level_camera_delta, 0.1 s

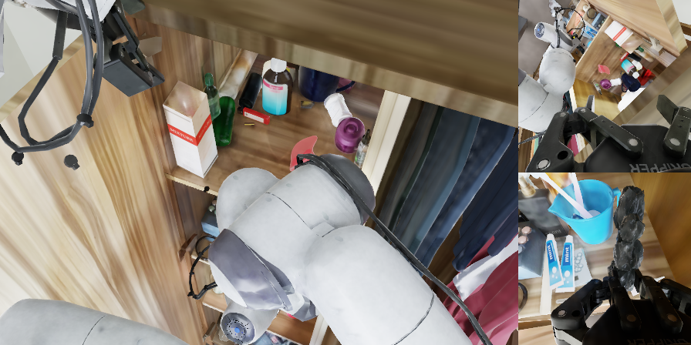R 68 1153 502, 31 70 65, 86 8 -50, 25. L -123 367 425, 27 88 40, -28 -32 90, 88. Camera 835, 0 82 57, 100 0 0

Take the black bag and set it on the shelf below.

R529519521511509488475 L500500500500500500501
